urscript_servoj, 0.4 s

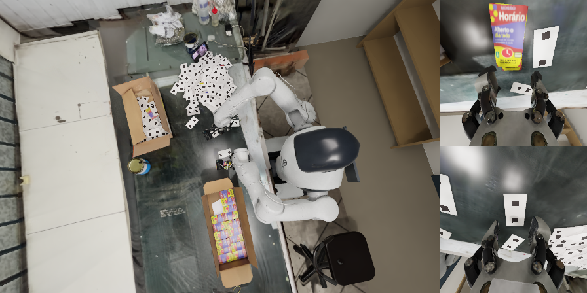R joints 47 -58 -74 -95 38 0 39, 448 -298 45, 12 6 -99, 45 -89 0, 65. L joints 152 95 -147 -86 -93 54 -9, 382 -60 59, 17 -1 -98, 0 -100 1, 68. Camera 475 48 1388, -2 -17 -99, -99 12 0
servoj([0.8136, -1.0044, -1.2847, -1.6523, 0.6619, -0.0022, 0.6734]) # right
rq_move(117) # right
servoj([2.6548, 1.6557, -2.5602, -1.5083, -1.6299, 0.9435, -0.1505]) # left
rq_move(110) # left

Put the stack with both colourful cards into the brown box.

rq_move(116) # right
servoj([2.6785, 1.7269, -2.4421, -1.4722, -1.7053, 0.8360, -0.1025]) # left
rq_move(100) # left
